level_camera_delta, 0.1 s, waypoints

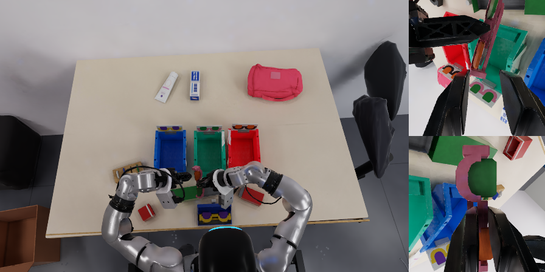R -15 895 225, -69 72 4, -60 -54 -60, 9. L -60 845 234, 62 73 27, -77 63 9, 27. Camera 1035, 0 91 41, 100 0 0

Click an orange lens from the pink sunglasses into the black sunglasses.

R500500500501500500491 L504500504523513509501
